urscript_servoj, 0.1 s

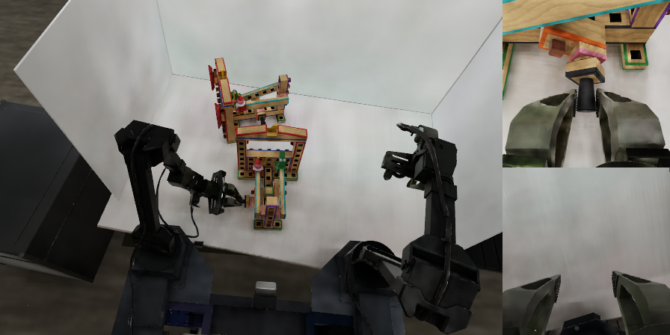R joints -21 -32 42 2 68 -2, 220 -359 253, 18 -6 -98, -33 -94 -1, 55. L joints -11 19 60 -94 44 -16, 212 96 52, 3 -71 -71, -100 -5 0, 18. Camera -197 31 996, 50 3 -87, 7 -100 1
servoj([-0.3648, -0.5588, 0.7289, 0.0319, 1.1897, -0.0420]) # right
rq_move(49) # right
servoj([-0.2007, 0.3276, 1.0540, -1.6330, 0.7684, -0.2764]) # left
rq_move(188) # left

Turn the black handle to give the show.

rq_move(46) # right
servoj([-0.2187, 0.2303, 1.0875, -1.5699, 0.7642, -0.3834]) # left
rq_move(255) # left
